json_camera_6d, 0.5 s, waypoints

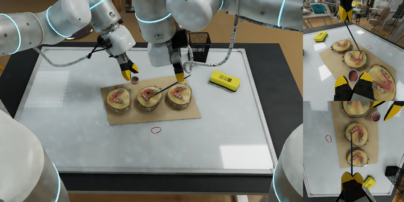R 100 -71 968, 21 62 75, -4 -77 64, 3. L -63 -86 1067, 50 80 32, -63 60 -50, 30. Camera 838, 0 -64 -77
{"right": {"position": [0.100, -0.071, 0.968], "rotation": [-0.978, 0.161, 0.133, -0.039, -0.765, 0.642], "gripper": 0.003}, "left": {"position": [-0.063, -0.086, 1.067], "rotation": [0.595, -0.049, -0.802, -0.627, 0.596, -0.502], "gripper": 0.030}}

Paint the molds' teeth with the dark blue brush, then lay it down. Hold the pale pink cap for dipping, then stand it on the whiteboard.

{"right": {"position": [0.087, -0.077, 0.976], "rotation": [-0.976, 0.075, 0.204, 0.076, -0.764, 0.641], "gripper": 0.000}, "left": {"position": [-0.063, -0.086, 1.068], "rotation": [0.594, -0.049, -0.803, -0.628, 0.596, -0.501], "gripper": 0.000}}
